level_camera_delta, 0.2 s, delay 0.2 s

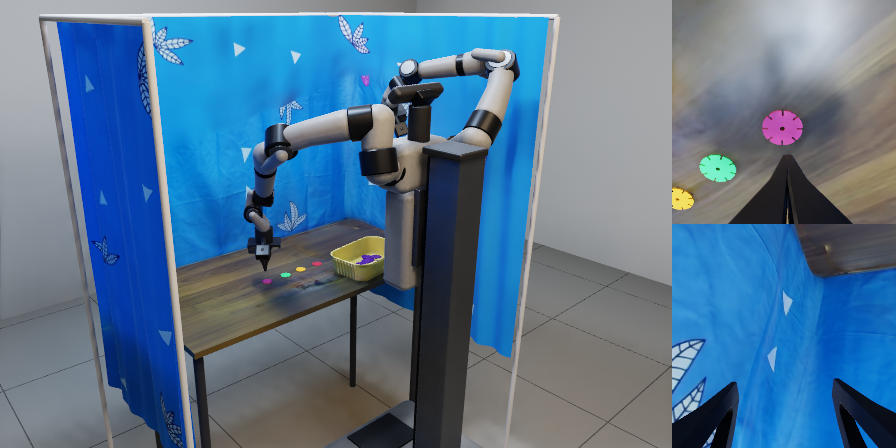R 174 386 2001, 0 78 63, -92 24 -30, 59. L -224 774 1718, -1 100 1, -100 0 -6, 0. Camera 824, 0 34 94, 100 0 0

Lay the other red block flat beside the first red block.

R500500500500500500501 L500473498500500500501
